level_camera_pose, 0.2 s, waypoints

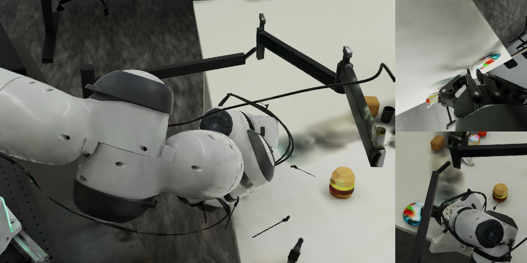R 148 786 1180, 33 58 75, -65 -44 62, 24. Camera 1614, 0 55 84, 100 0 0
R537696545533558575435456562024

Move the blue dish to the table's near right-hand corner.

R537696544533558574435457562000
